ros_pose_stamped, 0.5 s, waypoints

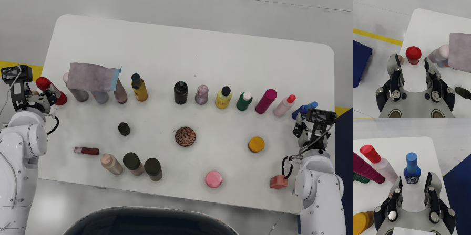R 543 -397 84, 91 -10 -41, -11 -99 0, 57. L 558 400 153, 79 17 -59, 21 -98 0, 57. Camera 207 -14 1067, 30 2 -95, 6 -100 0
right_pose: {position: {x: 0.5426, y: -0.3966, z: 0.0836}, orientation: {x: 0.838, y: -0.044, z: 0.543, w: 0.030}}
right_gripper: {position: 0.0566}
left_pose: {position: {x: 0.5578, y: 0.3997, z: 0.1532}, orientation: {x: -0.887, y: -0.093, z: -0.450, w: 0.047}}
left_gripper: {position: 0.0575}

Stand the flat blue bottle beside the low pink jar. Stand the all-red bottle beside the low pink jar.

right_pose: {position: {x: 0.5811, y: -0.3980, z: 0.0677}, orientation: {x: 0.837, y: -0.043, z: 0.544, w: 0.028}}
right_gripper: {position: 0.0529}
left_pose: {position: {x: 0.5901, y: 0.4057, z: 0.1290}, orientation: {x: -0.886, y: -0.083, z: -0.453, w: 0.045}}
left_gripper: {position: 0.0547}
